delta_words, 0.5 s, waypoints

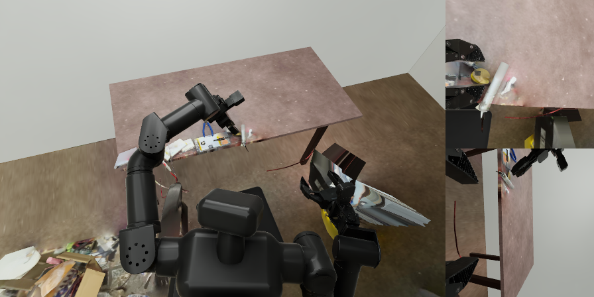R 379 922 490, -24 25 94, 97 1 24, 82. L 78 989 747, 45 87 21, 42 -1 -91, 8. Camera 1031, 2 84 54, 100 -2 0

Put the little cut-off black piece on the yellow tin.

L right 8 down 10 near 5 tipaway 0 close 8
